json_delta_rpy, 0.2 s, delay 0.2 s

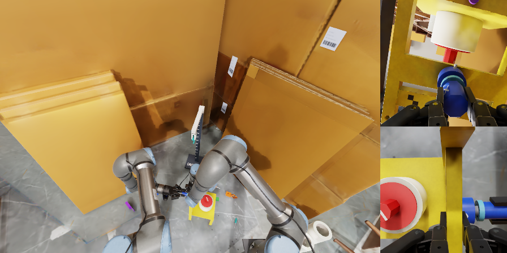R 416 5 335, -13 3 -99, 21 98 0, 18. L 432 79 280, -20 -98 1, 95 -20 -25, 27. Camera -73 52 1576, 70 -1 -72, 0 -100 2

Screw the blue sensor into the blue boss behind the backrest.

{"right": {"grip": 0.00}, "left": {"position": {"x": 0.2, "y": -0.4, "z": -0.2}, "rotation": {"roll": -3.2, "pitch": -15.0, "yaw": 0.4}, "grip": 0.00}}
